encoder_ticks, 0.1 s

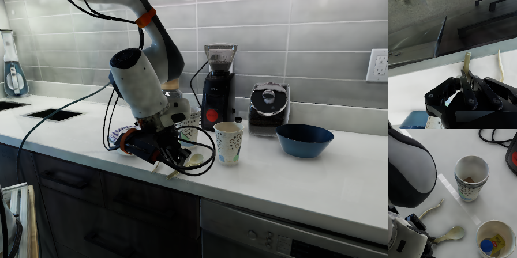R joints 13 13 -7 -145 111 175 -118, 459 -17 15, 40 10 -91, -25 97 0, 11. Camera 158 -575 357, 50 80 -34, 84 -54 -2
2199,2191,1965,399,3316,4038,711,11

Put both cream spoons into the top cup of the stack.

2200,2209,1963,409,3325,4035,701,0
